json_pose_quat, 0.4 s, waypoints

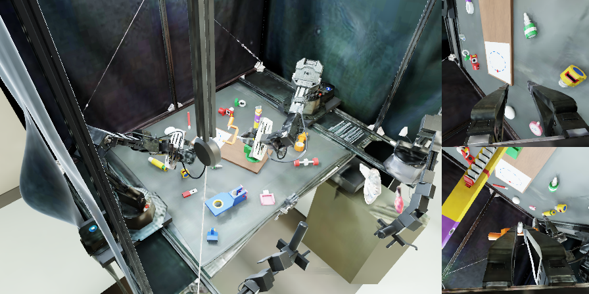R -69 22 184, 83 6 -56, -40 76 -51, 6. L 87 168 96, 9 -73 -67, -25 64 -73, 31. Camera -682 661 1017, 54 -46 -71, -66 -75 0
{"right": {"position": [-0.069, 0.022, 0.184], "rotation": [0.450, -0.318, 0.823, -0.137], "gripper": 0.006}, "left": {"position": [0.087, 0.168, 0.096], "rotation": [0.009, 0.137, -0.905, 0.403], "gripper": 0.031}}

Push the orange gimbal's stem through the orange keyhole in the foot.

{"right": {"position": [-0.069, 0.021, 0.181], "rotation": [0.452, -0.319, 0.821, -0.140], "gripper": 0.000}, "left": {"position": [0.042, 0.156, 0.092], "rotation": [0.060, -0.071, -0.883, 0.460]}}
